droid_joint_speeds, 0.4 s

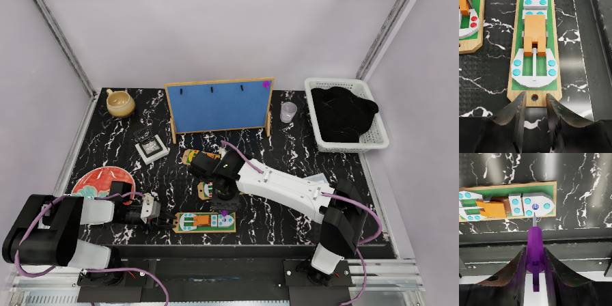R joints 59 99 84 -69 9 61, 159 -24 134, 19 1 -98, -4 -100 -2, 17. L joints -2 85 15 -7 73 75, 156 146 25, 2 -96 -29, -100 -3 0, 22. Camera -124 -21 889, 54 -2 -84, 0 -100 2

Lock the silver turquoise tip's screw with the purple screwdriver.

[-0.01, 0.00, -0.01, 0.01, 0.00, 0.01, 0.99, 0.02, 0.01, 0.01, -0.04, 0.01, 0.05, 0.74]
